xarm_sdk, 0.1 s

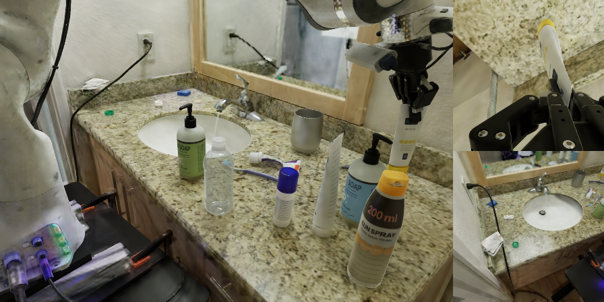R 623 -453 175, 22 -25 -94, 71 70 -2, 9. Camera -100 -578 400, 66 60 -45, 68 -73 1
arm.set_servo_cartesian([622.8, -452.7, 174.8, -178.8, 19.1, 135.2])
arm.set_gripper_position(91)

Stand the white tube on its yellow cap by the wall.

arm.set_servo_cartesian([636.7, -453.5, 155.7, -179.9, 19.7, 135.7])
arm.set_gripper_position(0)
